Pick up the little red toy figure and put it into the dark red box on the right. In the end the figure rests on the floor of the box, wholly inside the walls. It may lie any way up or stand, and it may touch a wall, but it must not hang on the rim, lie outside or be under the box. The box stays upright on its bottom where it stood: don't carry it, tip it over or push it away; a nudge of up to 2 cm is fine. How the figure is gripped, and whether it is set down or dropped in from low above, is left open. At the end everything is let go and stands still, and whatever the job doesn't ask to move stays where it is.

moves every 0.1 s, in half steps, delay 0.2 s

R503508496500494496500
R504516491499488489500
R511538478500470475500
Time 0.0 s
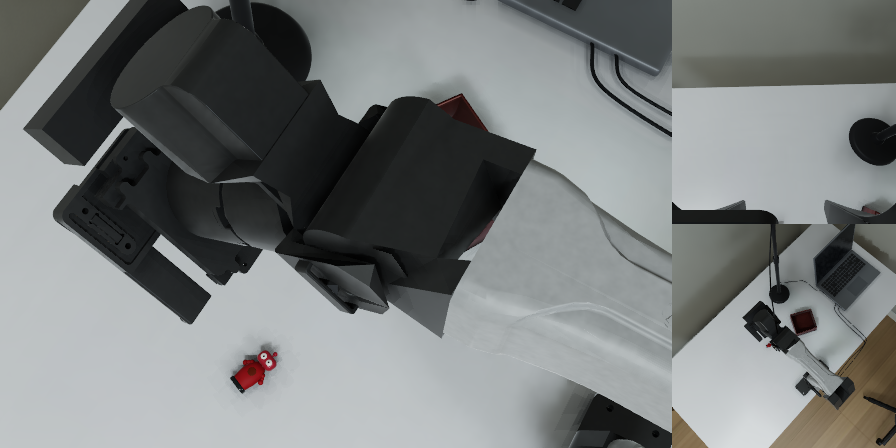C570 R474637305437567538550498587074

R515560466499454462500
R514578460499442453500
R513588458499434448500
R513588461500432447500
R514586463500430447500
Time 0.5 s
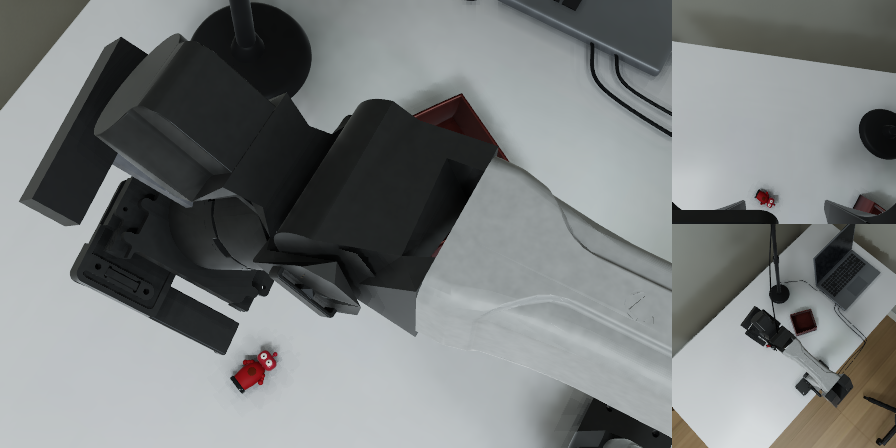C570 R478645300445579525532492594074

R514586467500430447500
R515586469499430448500
R515584473499430448500
R515584478500432450500
R513574486501440456500
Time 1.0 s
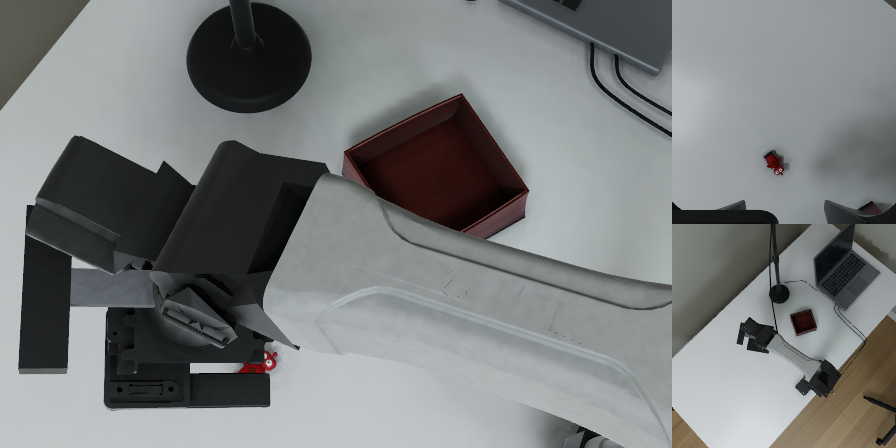C570 R481660292470595504488492599074

R512564493501448461500
R513548499501462469500
R509536504502470478500
R509522504501480486500
R508516502500488488500
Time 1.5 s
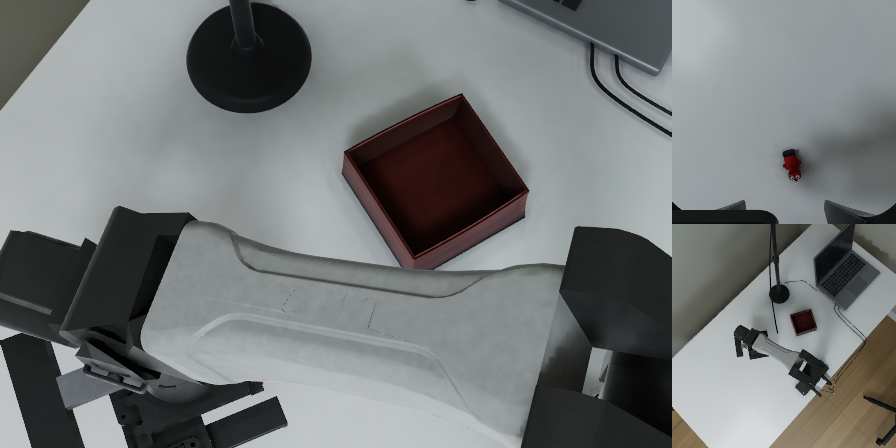C570 R482672289492600497456500590074

R510514501500492488500
R509514500500494491500
R509514500500494491500
R509514500499494489500
R509512500500494491500
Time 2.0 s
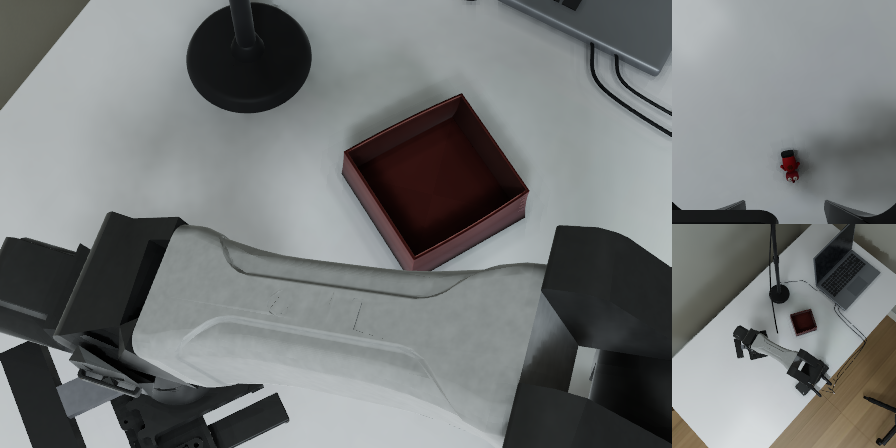C570 R482672290494600497452500588074

R504508500500496496500
hold
hold
hold
R496524505499490498500
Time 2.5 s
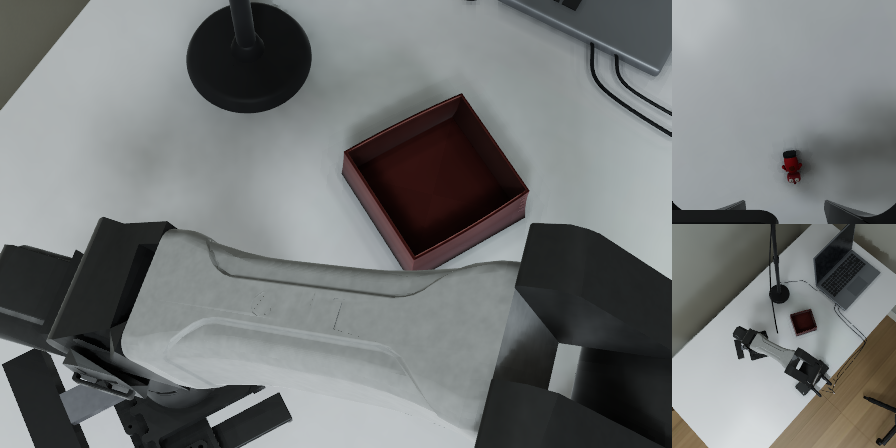C570 R483674290498600497450501587074

R491542509499482498500
R494548510499480498500
R507550505499480494500
R514548501499482494500
R513544499499484494500
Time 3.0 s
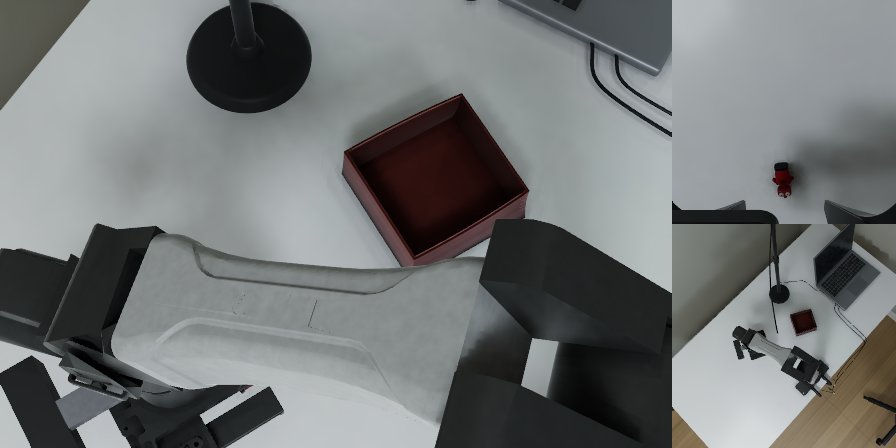C570 R480678291496600497443500583074

R515538498499488494500
R514532497497492495500
R514532497498494497500
R514532497498496497500
R516532496497498495500
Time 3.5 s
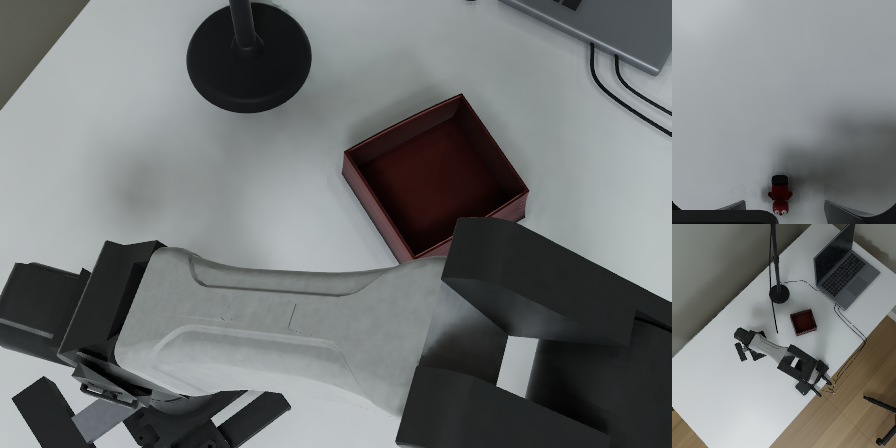C570 R480684292497600497437501577074

R515530494497498495500
R515528494
R515522494497500495495
R517518493497500495495
R515516494498500497490
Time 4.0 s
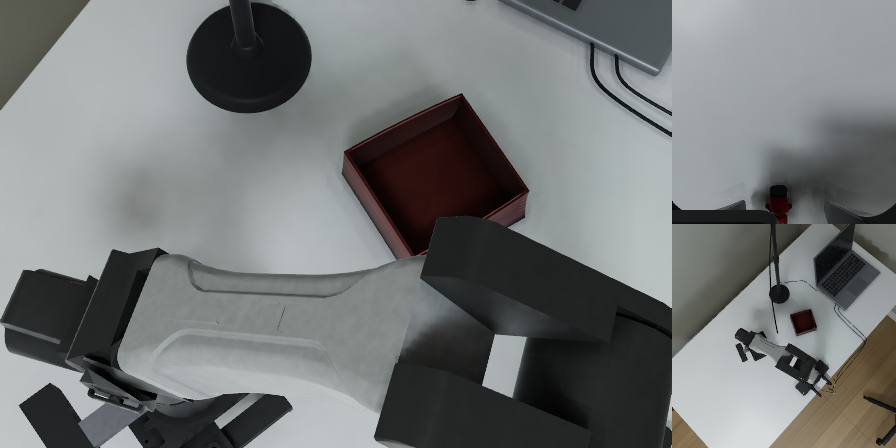C570 R480687292498600497435501576070

R515514494498500497490
R515514494498500497490
R513512495498500497490
R511510496498500497490
R505506497499500498490
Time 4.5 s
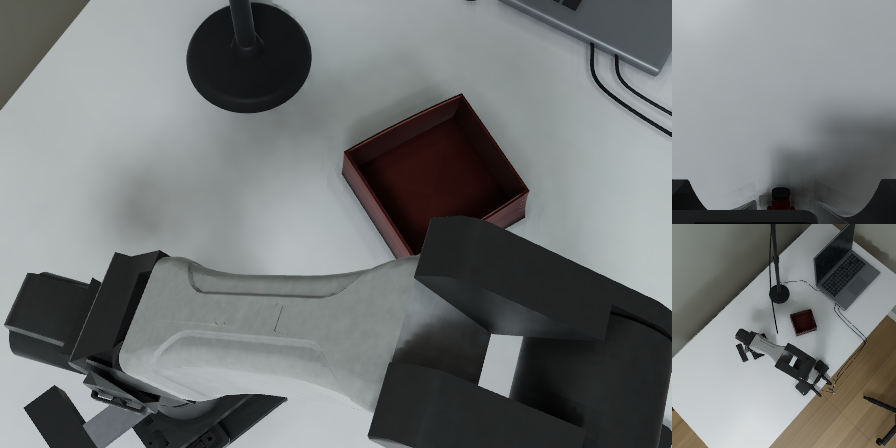C570 R481688292498600496435502576049

R503504498499500498490
R502502499500500500490
R500502500500502500490
R499502498500502500490
R501500497500502500490
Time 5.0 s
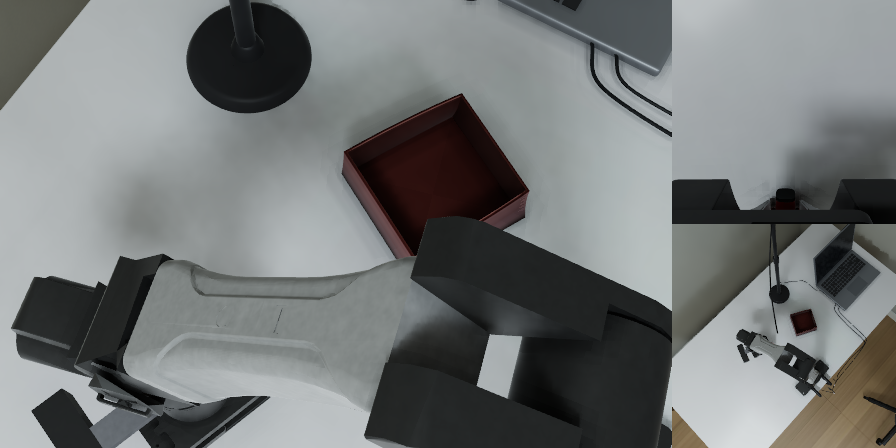C570 R481689292499600496435502576026

R502500499500502500495
R502500499500502500490
R502502499500502500495
R502500499500502500495
R502500499500500500495
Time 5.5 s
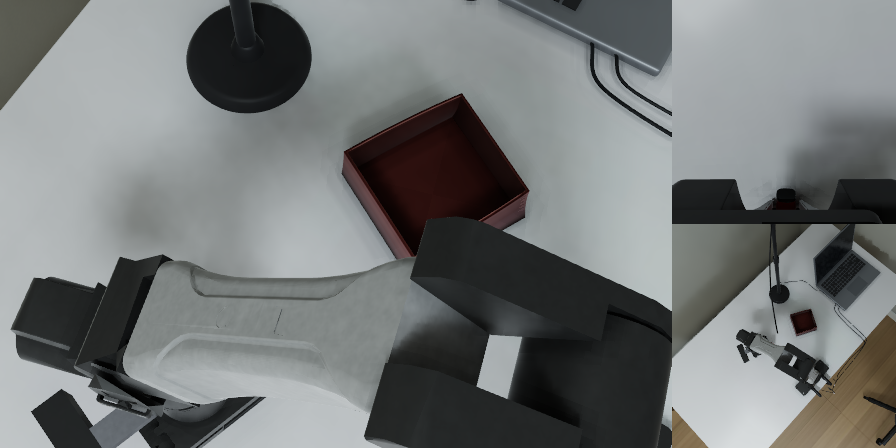C570 R481689292499600496435502576022

R502500499500500500505
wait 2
R502484499500504500500
R503468501500510500500
R509424511498522501500
R508380523500532504500
R508358555505540518500
R519356579509546525500
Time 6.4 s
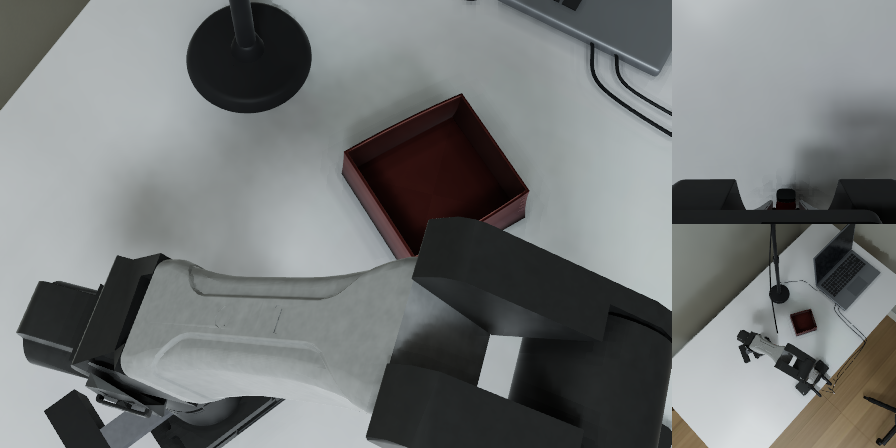C570 R488683290510599493442511580023

R553388594509546520500
R571418602506544515500
R583446607507542512500
R587460612507538512500
R587476612509534511500
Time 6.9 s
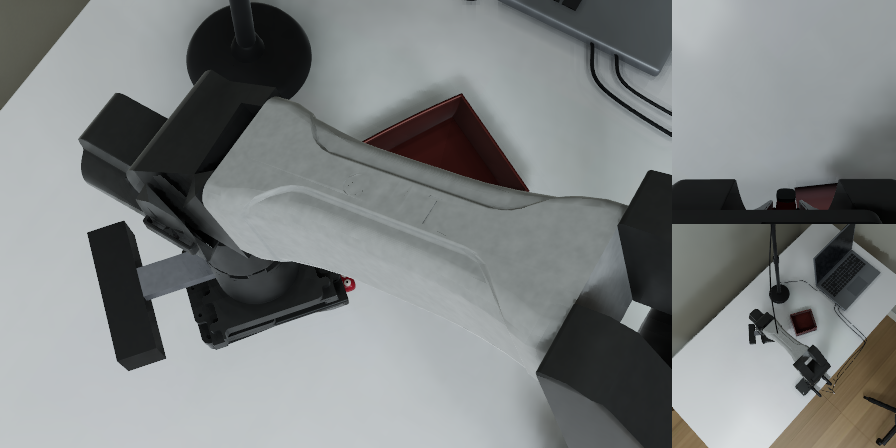C570 R502667307503600494473507596023

R589488611509530511500
R571500595509524509500
R554512584508518507500
R531512560506510506500
R521508546505506504500
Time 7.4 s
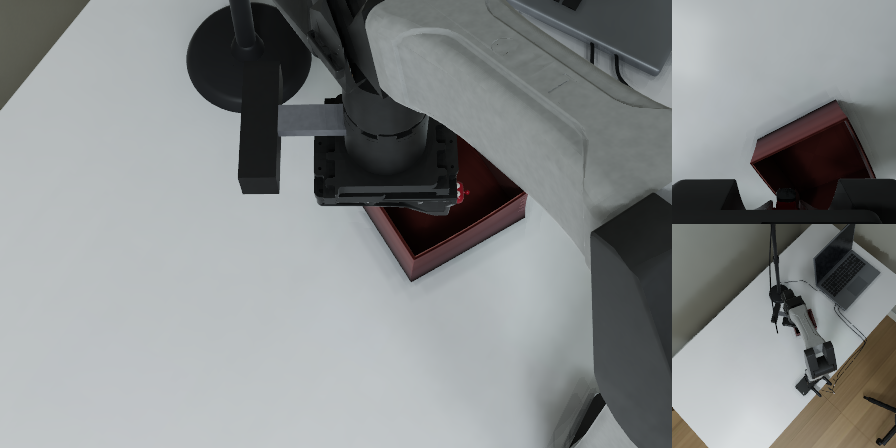C570 R520668323499600495498505600023

R506496531505500504500
R499492523505498504500
R497488520505498504500
R497488520505498504500
R496488521505498504500
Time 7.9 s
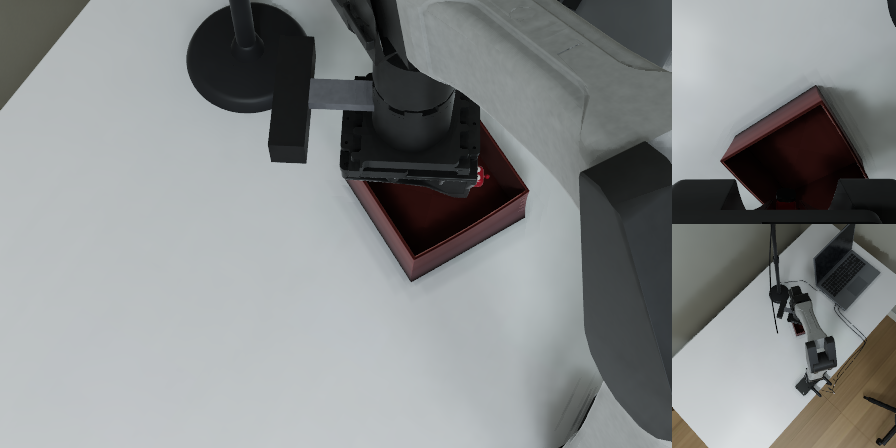C570 R524672327499600495503505600023

R496488521505498504500
R496488521505498504500
R496488514505498504500
R497494506
R498496501
R499496503
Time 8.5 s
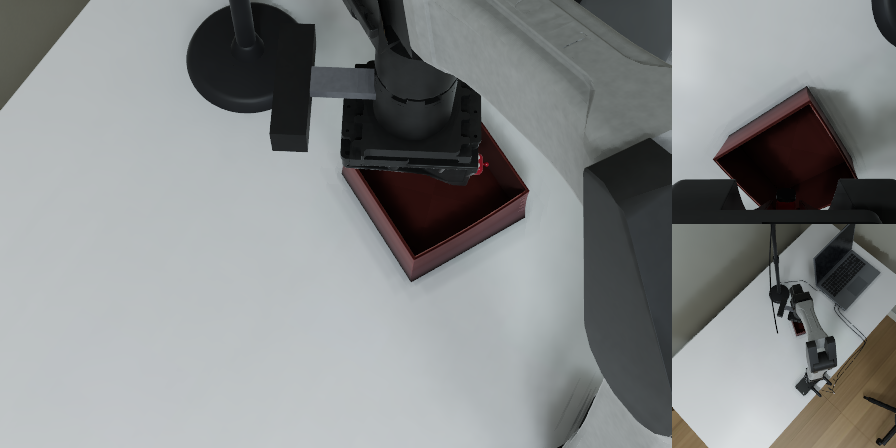C570 R524670330497600496502504600023

R499496503
hold
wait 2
R498512505
R498524513
R499546510
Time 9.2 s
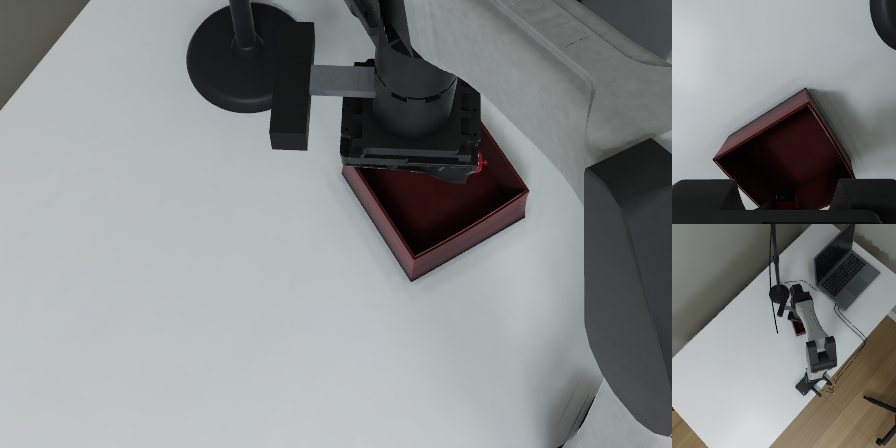C570 R524670330496600497502503600023

R503562501
R508566489493500495500
R514558476489500492500
R513550474490500494500
R512546477492500493500
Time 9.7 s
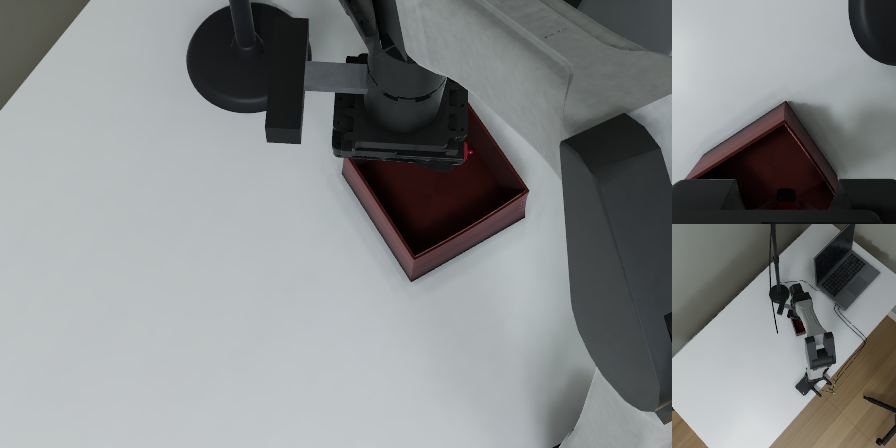C570 R522676335494600502502498600023

R512544477492500493500
R514544476490500494500
R514542476490500494500
R514536476490500494500
R513536474490500494500
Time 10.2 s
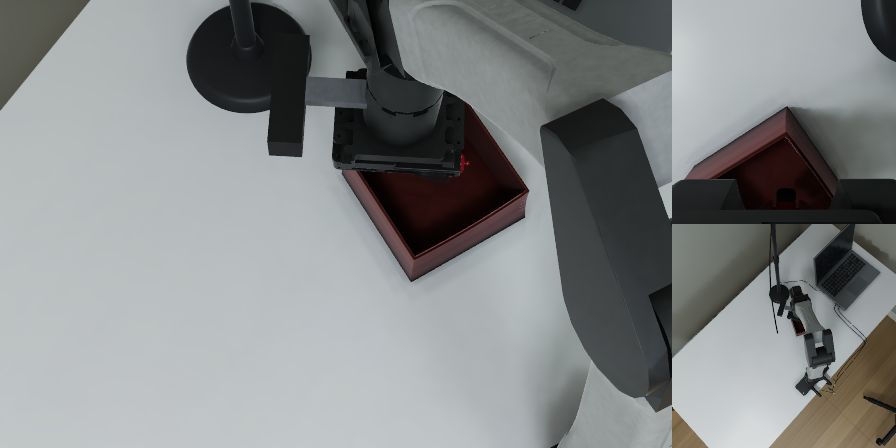C570 R522681335494600502502498600023

R513538474492500493500
R513536474492500493500
R515530473490500494500
R513526474490500494500
R512522477492500493500
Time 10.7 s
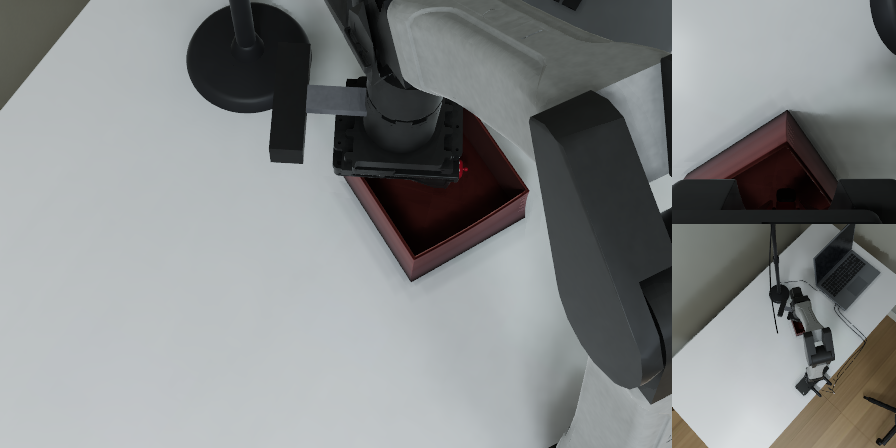C570 R522684335494600502502498600023

R512522477492500493500
R512522477492500493500
R510518481493500495500
R505510488
R503504496
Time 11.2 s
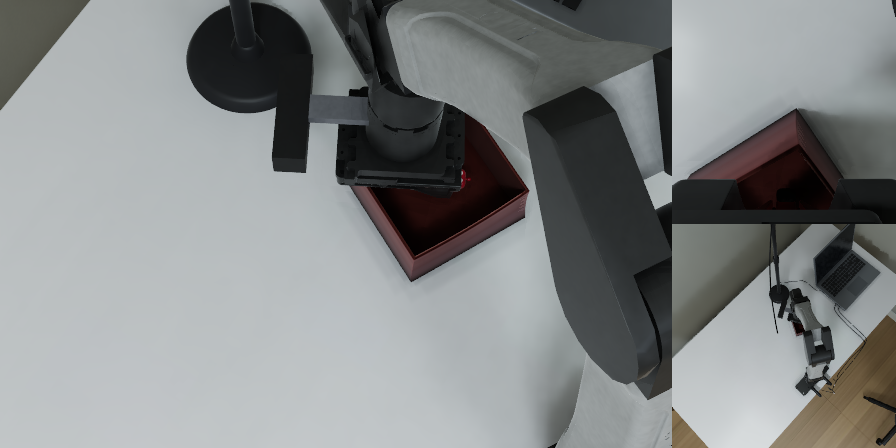C570 R523686333495600499502501600023

hold
hold
R500500500500500500516
R500500500500500500516
R500482500500500500510
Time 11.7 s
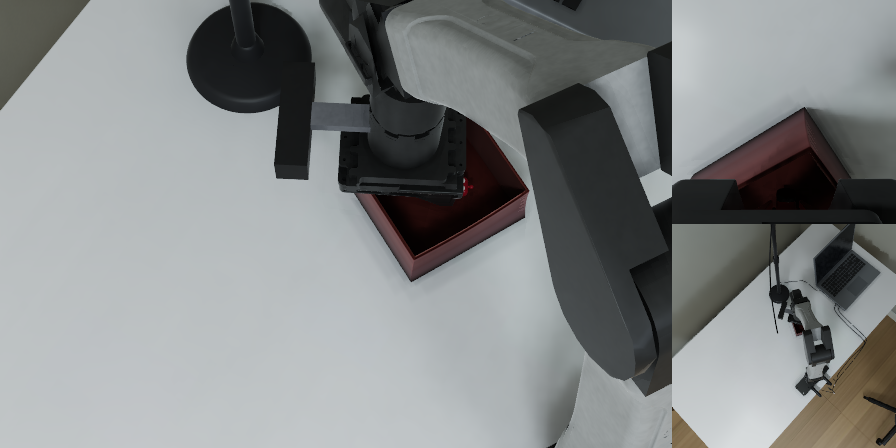C570 R523687332496600498502503600025

R500464500
R497426504502500499505
R493388516508500502505
R485364531516500507521
R483354535521500509518
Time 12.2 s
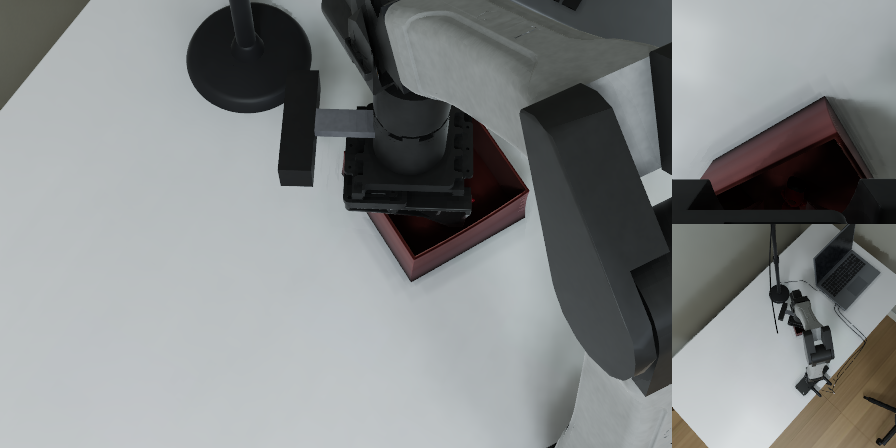C570 R525684328500600490502510599041

R485380531518500508521
R489408525517500506512
R491440517515500506506
R493456513512500505500
R495460512512500505500
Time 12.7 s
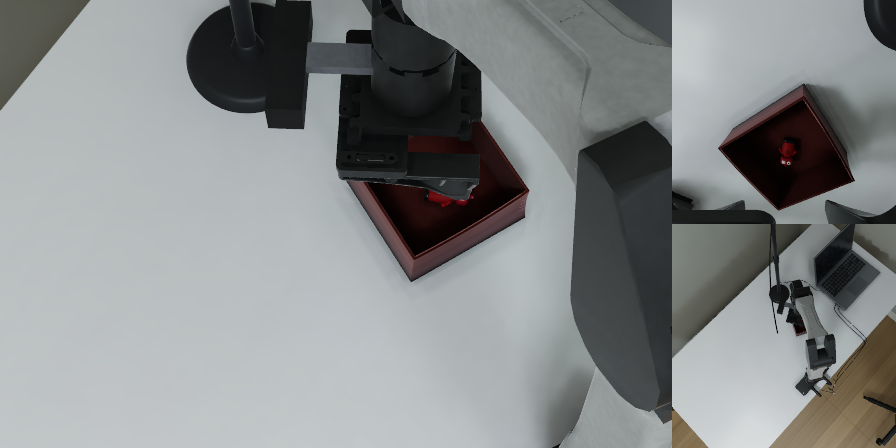C570 R524666331498600493502507600075

R493460513512500505500
R493462513512500505500
R493464513513500507500
R494470510512500505500
R497480506506500503500
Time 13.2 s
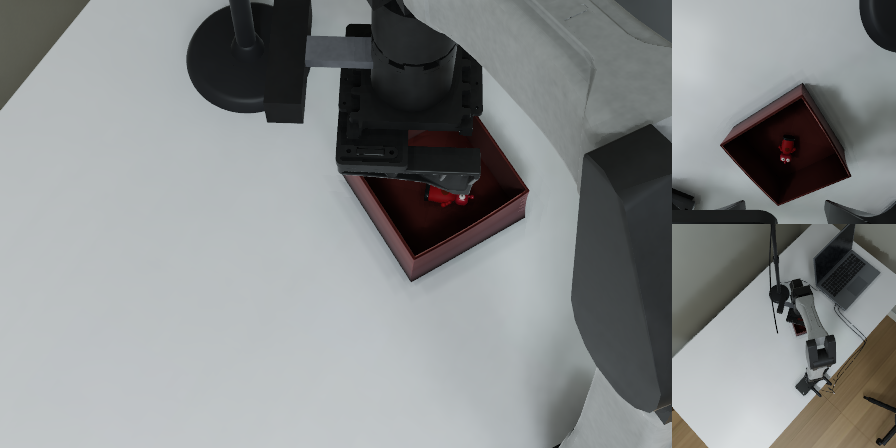C570 R524664332498600494502506600075

R499492503
hold
hold
hold
hold
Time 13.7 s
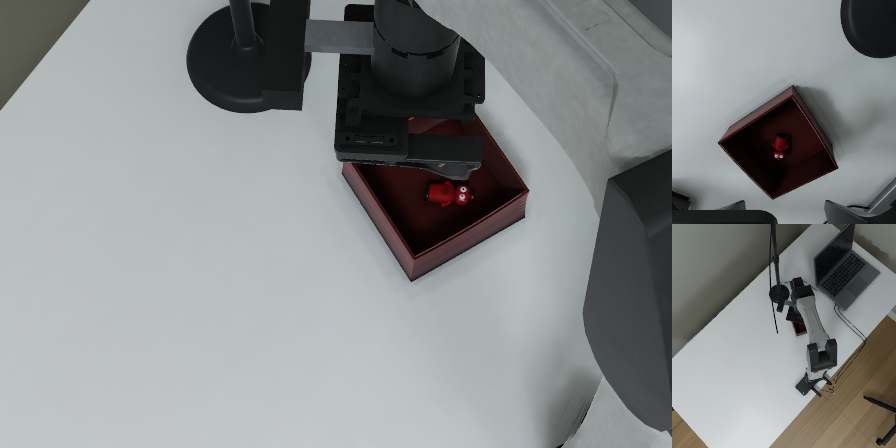C570 R523660333496600498502502600075

hold
hold
hold
hold
hold
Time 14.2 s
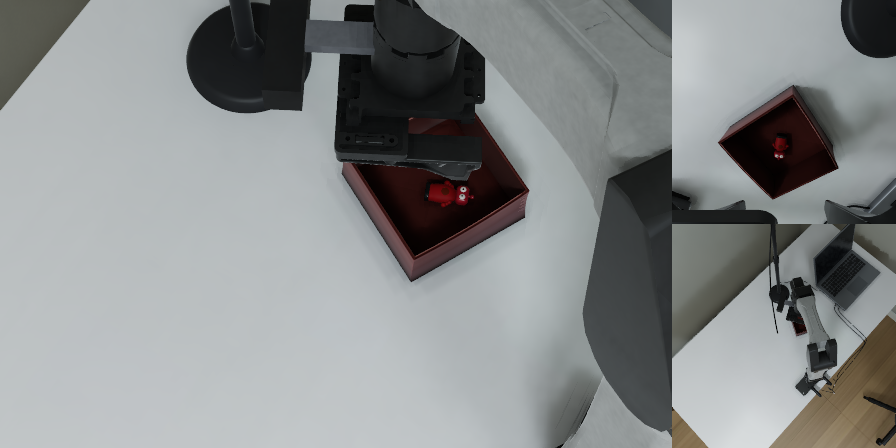C570 R523660333496600498502502600075

hold
hold
hold
hold
hold
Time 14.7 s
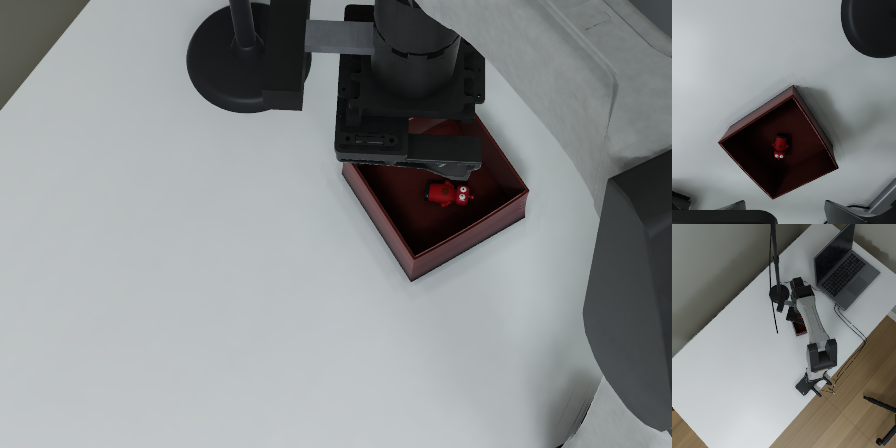C570 R523660333496600498502502600075

done
